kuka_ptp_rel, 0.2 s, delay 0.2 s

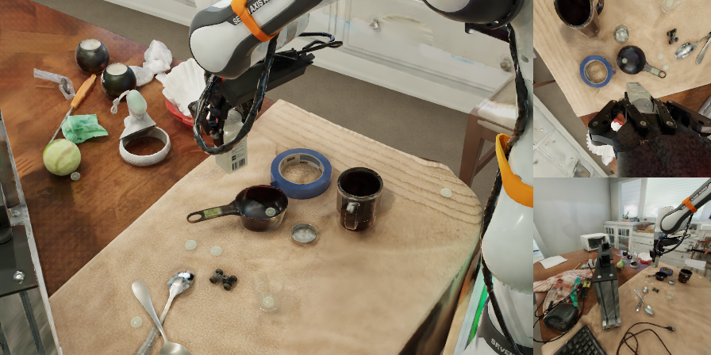R joints -19 13 -1 -125 0 137 10, 522 -190 132, -1 1 -100, 50 87 0, 43. Camera 38 814 1084, 28 -67 -68, -92 -38 0

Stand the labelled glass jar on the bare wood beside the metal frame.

PTP_REL {A1 -0.10, A2 0.09, A3 0.07, A4 0.11, A5 -0.04, A6 -0.01, A7 -0.01}
GRIP(2.2)
